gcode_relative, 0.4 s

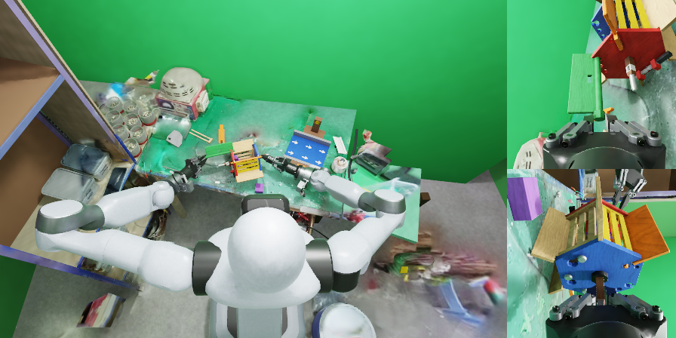R 564 -41 95, 47 88 0, 1 0 100, 12. L 531 225 150, 79 -46 -41, -52 -12 -85, 17. Camera -128 30 1247, 48 -2 -88, -2 -100 1

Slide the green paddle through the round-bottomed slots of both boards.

T1 G91 G1 X0.0 Y0.0 Z0.0 A0.0 B0.0 C0.0 S0.0
T2 G91 G1 X5.1 Y-14.6 Z-1.6 A-1.0 B1.0 C-1.2 S13.2
